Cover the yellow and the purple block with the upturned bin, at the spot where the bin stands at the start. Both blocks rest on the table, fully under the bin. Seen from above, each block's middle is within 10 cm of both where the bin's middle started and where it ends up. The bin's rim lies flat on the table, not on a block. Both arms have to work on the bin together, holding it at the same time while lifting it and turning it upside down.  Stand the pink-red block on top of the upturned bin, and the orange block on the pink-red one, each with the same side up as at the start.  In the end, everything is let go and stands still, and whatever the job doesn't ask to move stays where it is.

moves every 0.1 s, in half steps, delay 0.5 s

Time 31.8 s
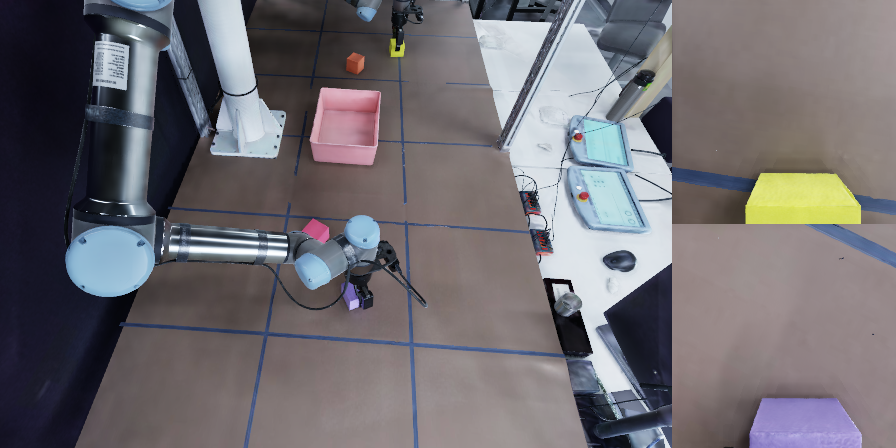C555 R514747364500600500537500407087 L573747683500600500507500400087

R500500500500500500460 L500500500500500500460
R500498500500500500460 L500500500500500500460
R500498500500500500460 L500500500500500500460
L500498500
R500498500500500500460 L500498500500500500460
R500498500500500500460 L500498500500500500460
R500486500500500500460 L500486500500500500460
R500476500500500500460 L500474500500500500460
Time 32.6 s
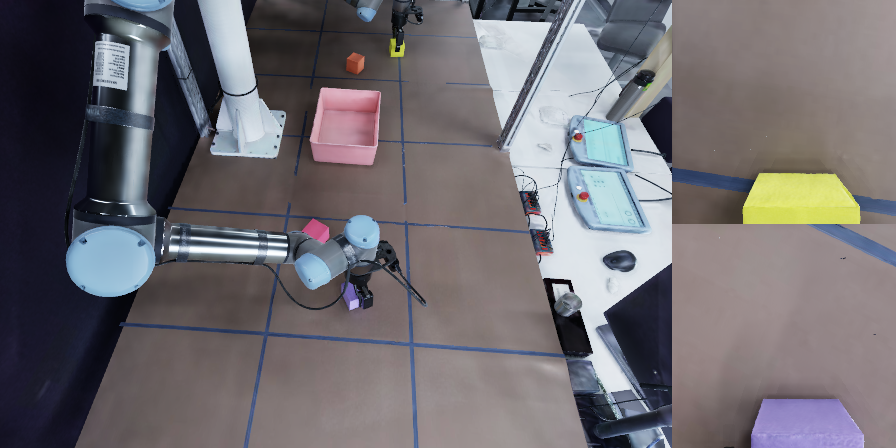C555 R514747364500600500537500407079 L573747683500600500507500400081

R500466500 L500464502500500500460
R500458500 L500456504
R500454500 L500452502
R500452500 L500450502
R500452498 L498450502
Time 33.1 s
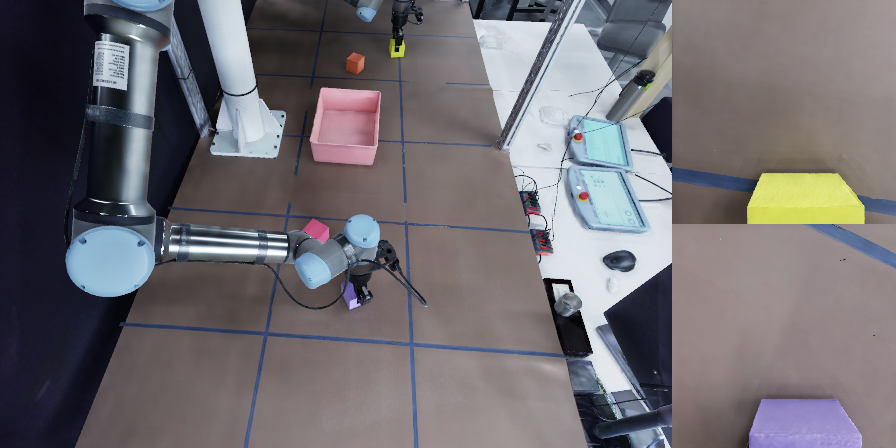C555 R514747365500600500537500407058 L573747683500600500507500400058

R500452498 L498452502
R500464500 L498464502
R498476500 L500476502
R498488500 L500486502
R498494500 L500492502
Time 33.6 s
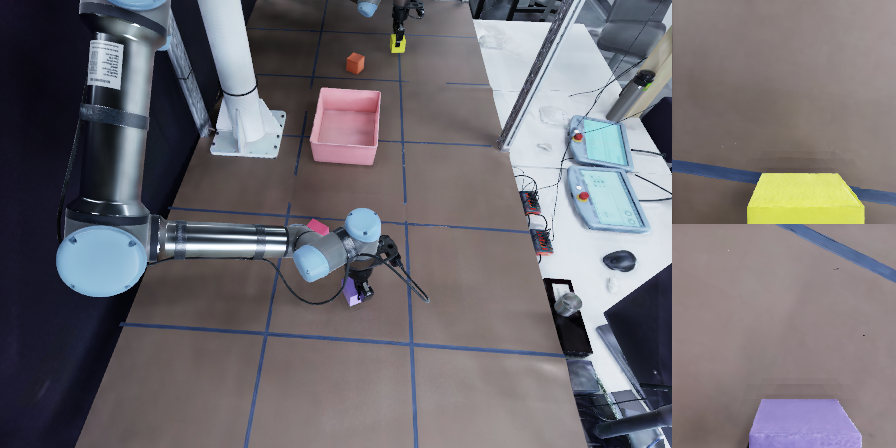C555 R514740365500600500537500407058 L573741683500600500507500400058

L500496502
hold
hold
hold
hold
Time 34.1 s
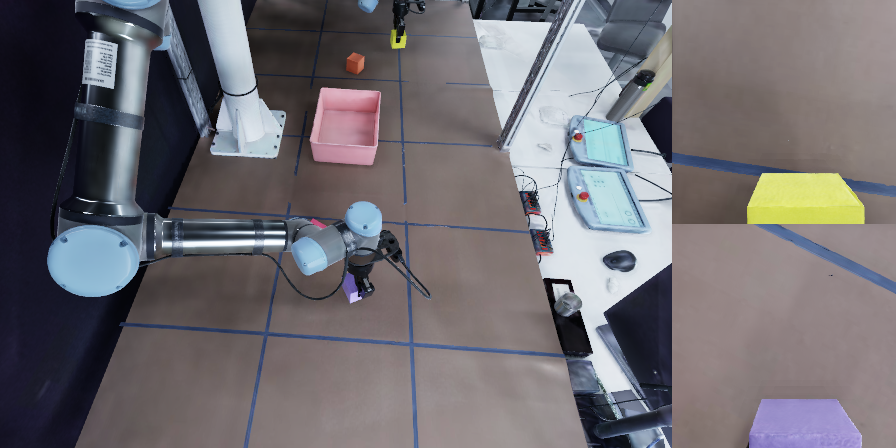C555 R514735364500600500537500407058 L573736683500600500507500400058

hold
L507504474
L524514399502504500490
L539526289504510500490
L535526301504508500490
L531534197504512500490
L519526257502510500490
L500530156502512500490
L492522226502510500490
L489516292502508500490
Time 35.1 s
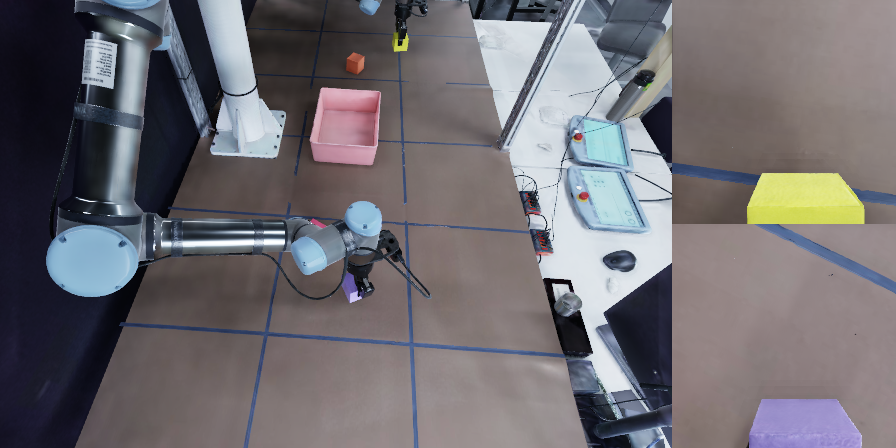C555 R514735364500600500537500407058 L576736673500600501505501400058

L462512211500510500490
L464508273500508500490
L428502168498510500490
L437500236498508500490
L447498302
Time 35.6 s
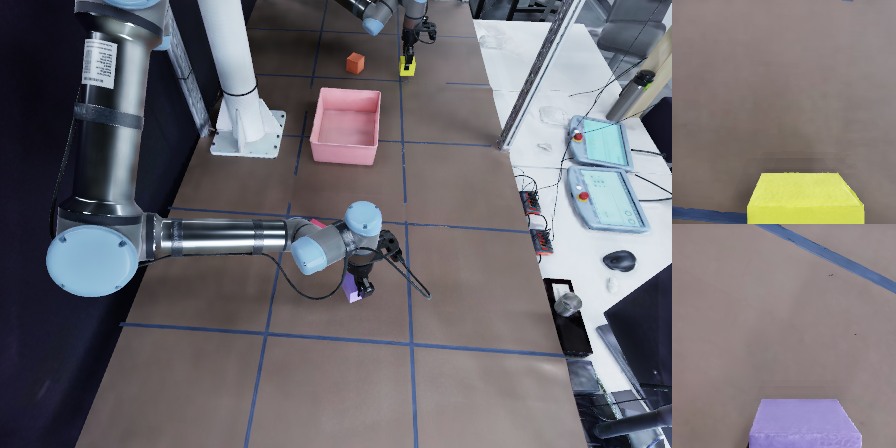C555 R514735364500600500537500407058 L579740631500600502499502400058

L419490259498506500490
L401482237496508500490
L412482277498506500490
L419482307498506500490
L444486374
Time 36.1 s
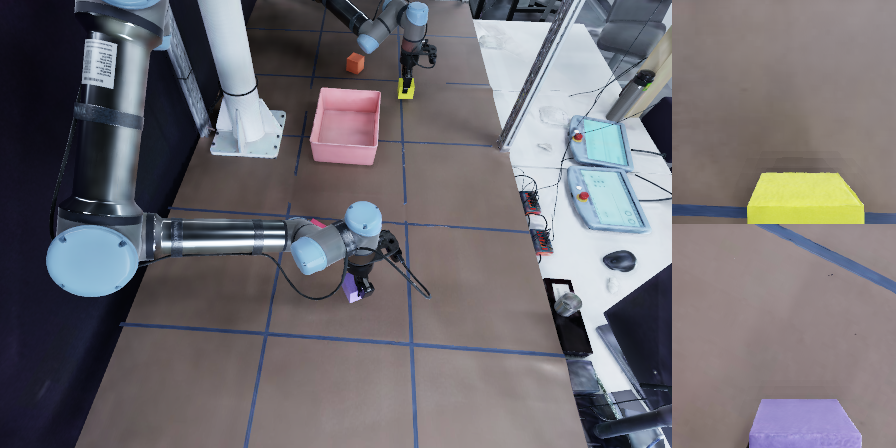C555 R514735364500600500537500407058 L572741592500600502495502400058

L465492423
L478496457
L489500478
L494500488
L496502494
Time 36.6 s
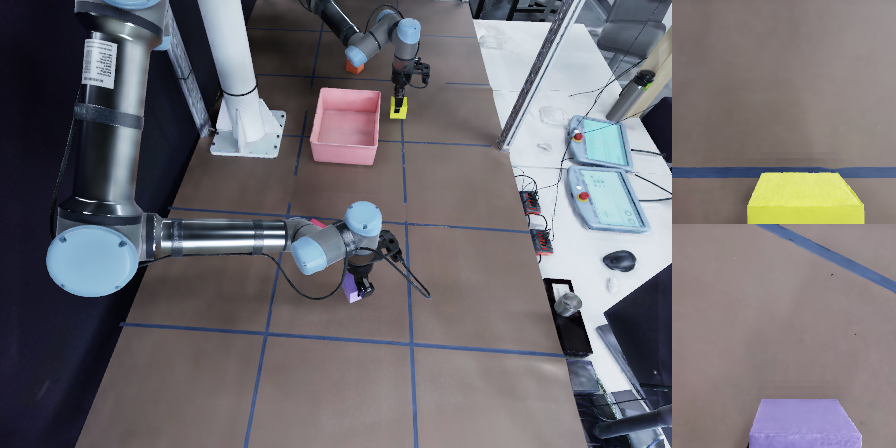C555 R514735364500600500537500407058 L561739559500600501491501400058

L496502496
hold
hold
hold
hold
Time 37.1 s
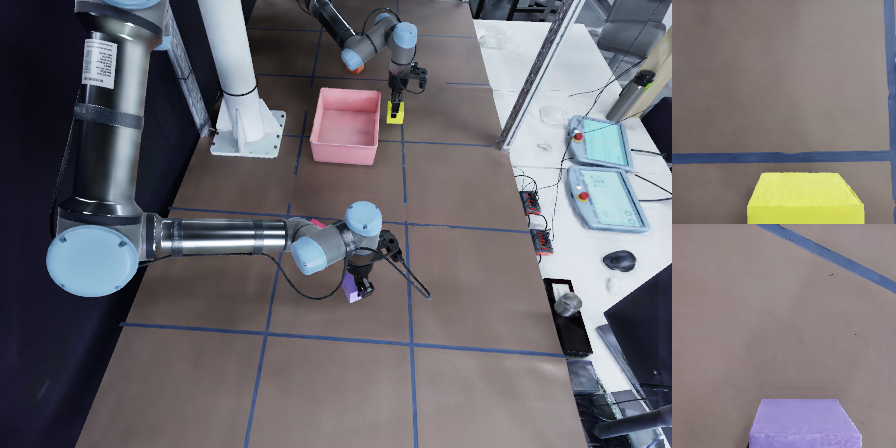C555 R514735364500600500537500407058 L558738552500600500491501400058

hold
R510502510
R535504537498504500490
R573508581498508500490
R613510638498516500490
R649510703498522500490
R624508676498520500490
R640502727498524500490
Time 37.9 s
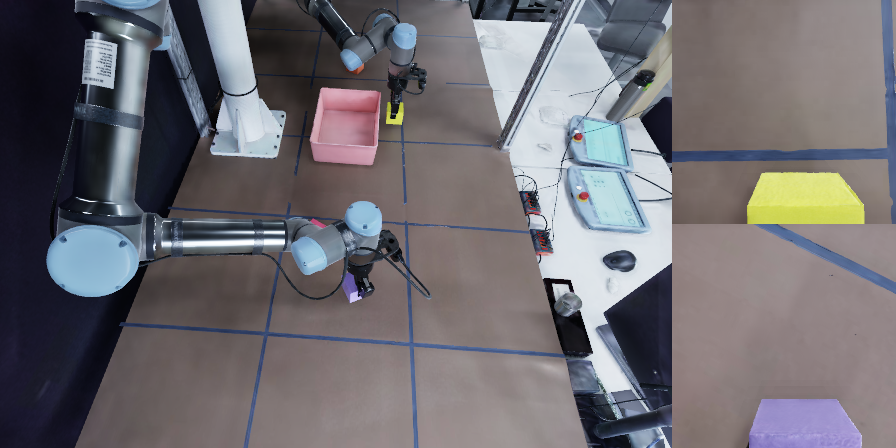C555 R514735365500600500537500407058 L557738551500600501491501400058

R600500675498518500490
R614490734498522500490
R584490683498516500490
R597478753498522500490
R571482700500518500490
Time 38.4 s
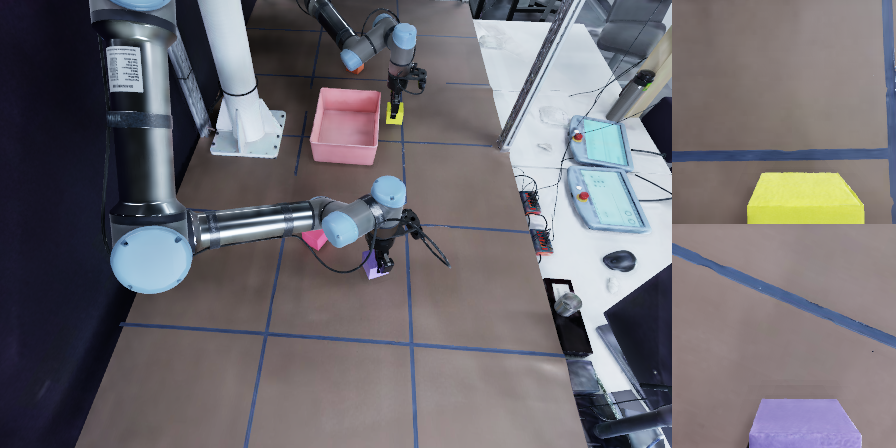C555 R530736385500600499530499404058 L557739552500600501491501400058

R575466768500524500490
R553472710500518500490
R552452774500524500490
R536460713500518500490
R529440767500522500490
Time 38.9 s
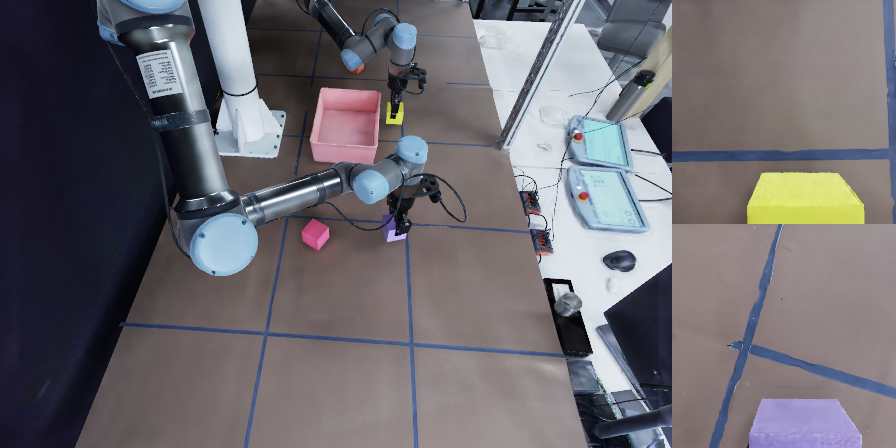C555 R546735417500600498520498402058 L557739552500600501491501400058

R517452704500518500490
R509434748502522500490
R496418770502524500490
R494432720502518500490
R484424723502518500490
